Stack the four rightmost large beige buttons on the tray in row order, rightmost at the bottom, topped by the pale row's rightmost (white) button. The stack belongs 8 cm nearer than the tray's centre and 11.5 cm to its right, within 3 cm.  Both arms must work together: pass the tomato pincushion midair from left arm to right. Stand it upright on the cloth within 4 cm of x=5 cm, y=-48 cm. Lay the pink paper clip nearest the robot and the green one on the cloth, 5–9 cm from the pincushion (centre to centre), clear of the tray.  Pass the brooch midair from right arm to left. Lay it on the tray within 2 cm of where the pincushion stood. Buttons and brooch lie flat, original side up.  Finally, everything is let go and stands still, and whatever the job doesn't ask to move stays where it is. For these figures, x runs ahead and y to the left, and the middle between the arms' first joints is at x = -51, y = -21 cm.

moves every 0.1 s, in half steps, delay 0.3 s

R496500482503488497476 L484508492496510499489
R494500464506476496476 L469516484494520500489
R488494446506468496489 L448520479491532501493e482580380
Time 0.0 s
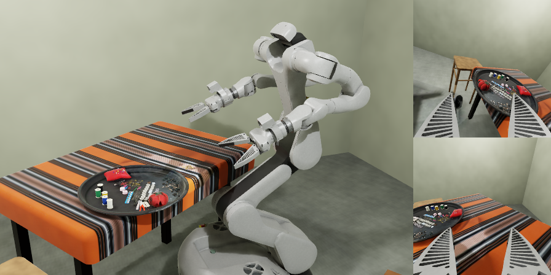C520 R476664763412537470468501595119e634624798 L520664641412536469458469585118e668625708

R486494439507464494500 L438522473489538500500e476580351
R483490436507462494500 L431524472487540500500
R481488435506462496500 L432524471487540500500
R480488433508462495500e337588561 L435524468487540500500
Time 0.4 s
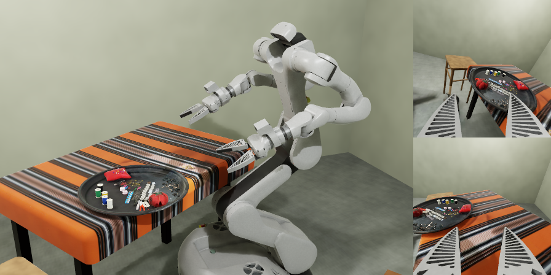C520 R475666754422544455450500586094e623635805 L513670637408536484474475593106e665635692

R481492435511462493500e317570562 L436524466487538500500
R479490435514462492500 L437522464487538500500
R475492435514466490500 L437522462485538499500
R472490432517468489500 L438522460485538499500
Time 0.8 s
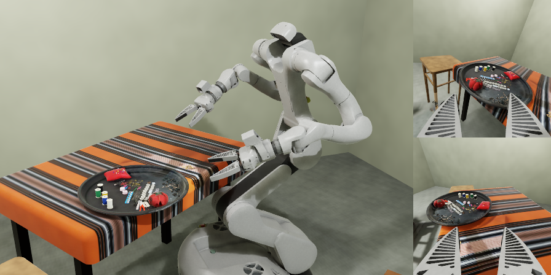C520 R474665741439551439429500570094e595652814 L501676632407536507501482598106e655643664

R473488428520470486500 L437522457485538501500
R477496458519480490500e316412581 L459510468489522500500
R474496454525480486500e284384559 L459506466489522500500
R467494445530480481500e263360525 L453518472489532500500
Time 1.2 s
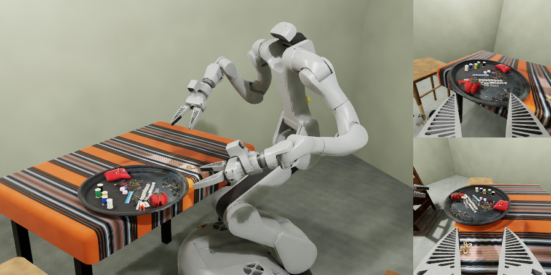C520 R472665728457559432416502554094e559654822 L490682627413539530527489596106e641642641

R460488464526488488500e315376517 L462508465489520500500
R441478470529494490500e316364485 L456504463489520502500
R434472461531496490500 L448522474489530500500
R445464465518496496500e377410446 L454506464491520501500e409456445
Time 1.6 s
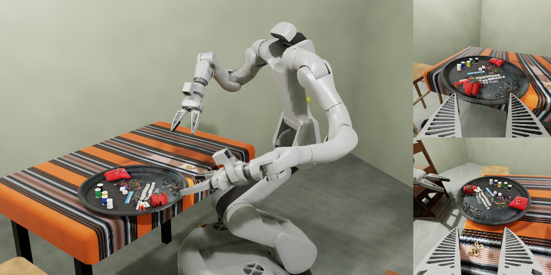C520 R475669717476572435410508542094e530640827 L483686621418541540542494591106e625638627

R449462458521496495500e385410430 L448500472492512504500e421462460
R449458453520500492500 L448522489493514502500
R457456448517500495500 L444522494493514502500
R466464447515498495500 L452506497496506505500
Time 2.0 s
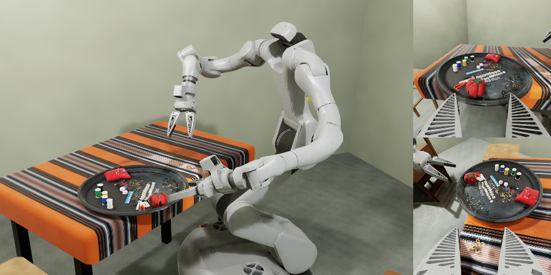C520 R471671711486584448409510540094e506623819 L475692620426544551556498583106e609633619

R477474453515498493500e445422424 L467500503
R481478459514498492500e454422434 L482508508e482484491
R478470462508500495500 L486508508e485478488
R486478474 L493500491
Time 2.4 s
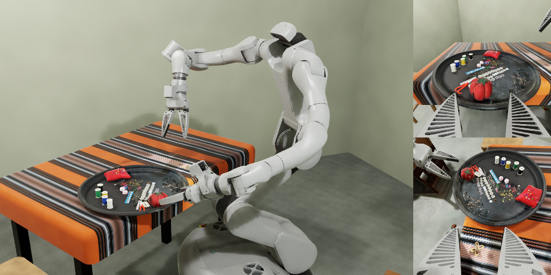C520 R467669703494592460409511541094e492611804 L468696620429545554561500579106e597631617

R494490481505498498500 L495496492
R499498487508498496500e487454472 L497498497
R495492483506498496500e486452474
R485484482504500500500 Le495484492
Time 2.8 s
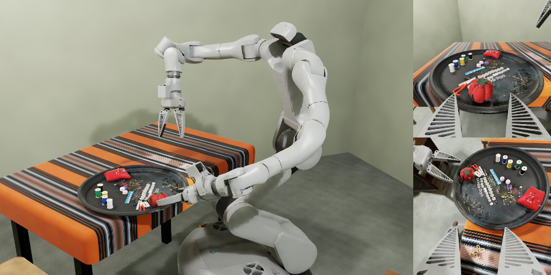C520 R464667698497594465410513541094e487601795 L466697622429545554561500579106e595629616

R488490485504500500500 Le495482490
R496496488505500498500 L500496489
R500498489506500496500e494464476 L498496493
R501494492e497468486
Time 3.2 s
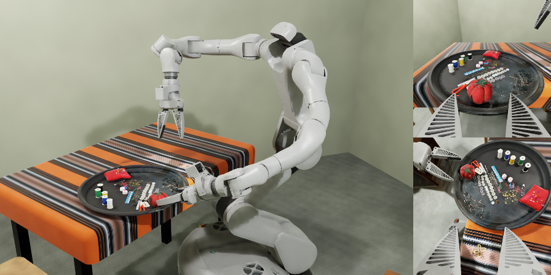C520 R463666696499595469410513541094e485594790 L466698622429545555561500579106e595628615

R488486491
R492496497
R496500500
hold
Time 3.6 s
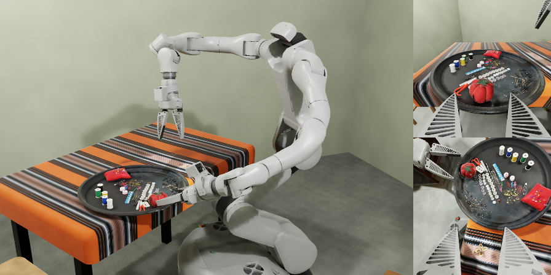C520 R464666694502596471410514542094e484591787 L466697621429545554561501579106e595627615

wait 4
L489506507
L477514515
L468518522500502500495
L468516522500502500495
L472512519500500500494
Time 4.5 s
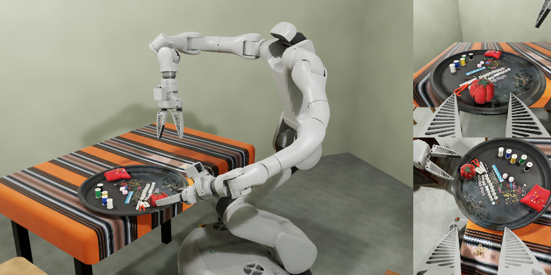C520 R463666694501596471410514542094e484590787 L464699623429545554561500579106e593628615

L483508511500500500494
L488508510498500499495e486492497
L488510510498500499494e486492497
L485502505499500502494
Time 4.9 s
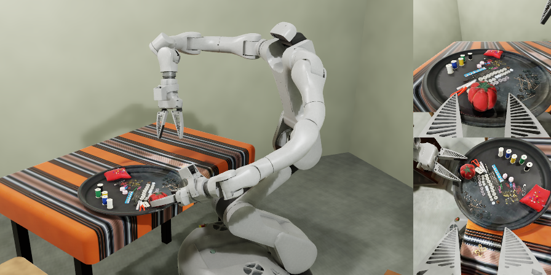C520 R463666694501596471410514542094e484590787 L459701626429545555561500579097e588629617

L485500505500500500495
L490504509
L494504504
L493506506
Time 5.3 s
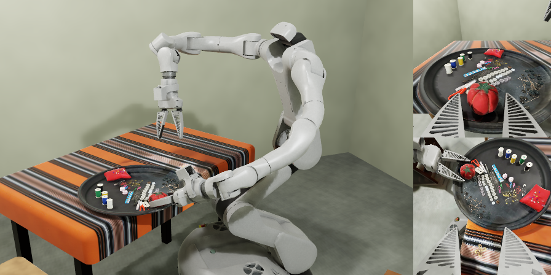C520 R463666694501596471410514542094e484590787 L457703628429545555561500579090e586628617

L493508506
L493508508
L494506504500500500495
L497504501500500500495
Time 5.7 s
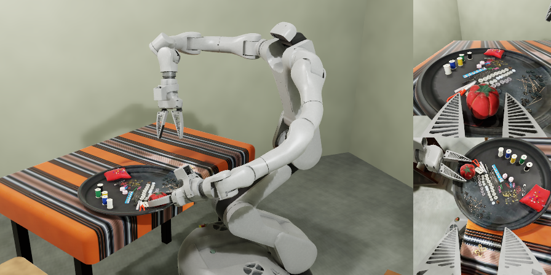C520 R463666694501596471410514542094e484590787 L455703629430545555561500579090e584628617

L499502502500500500494
L501502503500502500494
L501502503500502500494
L501502503498500499494
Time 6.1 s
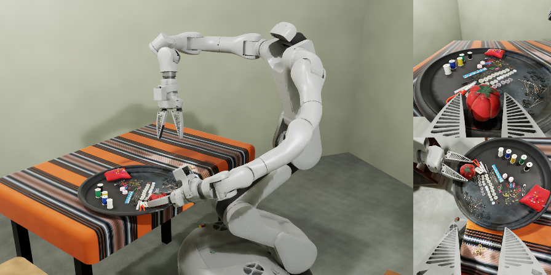C520 R463666694501596471410514542094e484590787 L454704629429545554561500579083e583628617

L501502503498500499494
L504506501500500500494
L504506501500500500494
L503504503500500500494
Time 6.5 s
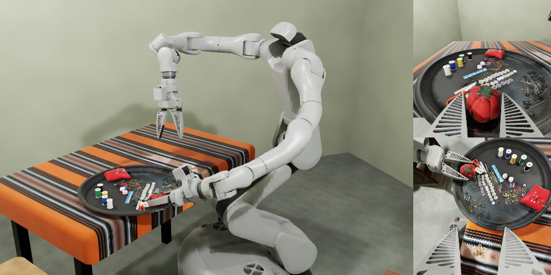C520 R463666694501596471410514542094e484590787 L454703629429545554561501579073e583629617

L503502503500500500494e499494497
L502502501501500498494e497492497
L501500498498502499494
L501500498498502499494
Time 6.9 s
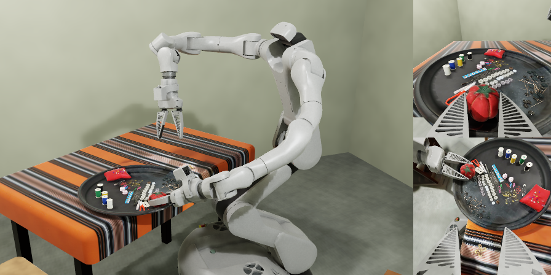C520 R463666694501596471410514542094e484590787 L454704630429545554561500579065e584628617

L501502503500500500495
L501502503500500500495
L501504503500500500507
hold
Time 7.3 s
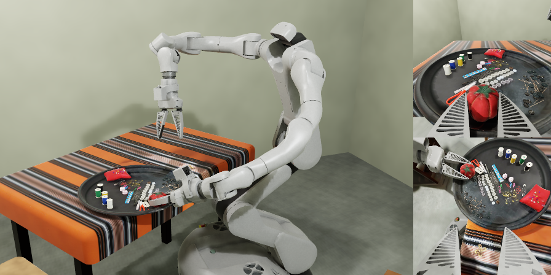C520 R463666694501596471410514542094e484590787 L454704629429545554561501579063e583628617

hold
hold
hold
hold
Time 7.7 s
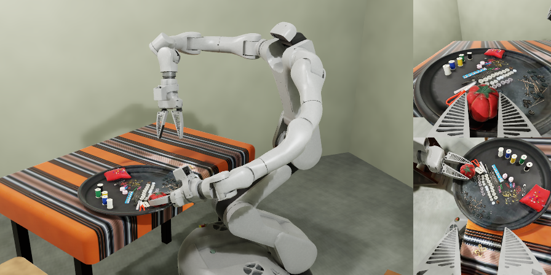C520 R463666694501596471410514542094e484590787 L454704629429545554561501579063e584627617

L502484501
L502464501
L504438512
L510424525501498498500
L519442547499496497500
L528470564499494497500
L531488567
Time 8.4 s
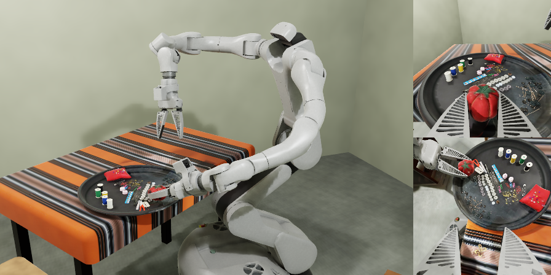C520 R463666694501596471410514542094e484590787 L454692631428544554560501580063e591626615

L532496569501496496500
L529496572501494498500
L532500580501494498500
L523504553
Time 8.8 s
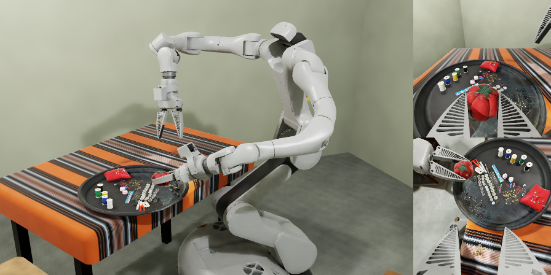C520 R463666694501596471410514542094e484590787 L457686642426544550556501583063e602624613

L523502553501498496500
L522494561501494498500
L528492579501494498500
L523502553
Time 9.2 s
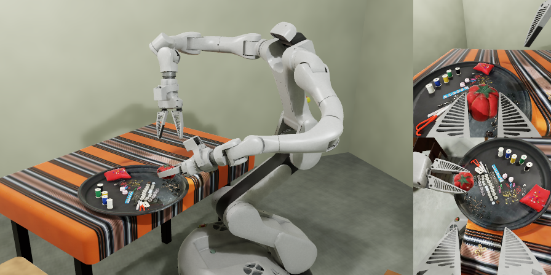C520 R463666694501596471410514542094e484590787 L461685653424545547553501585063e609624614

L520500554501498498500e520520514
L520494563501494498500e523526517
L527492582503494499500
L520496554
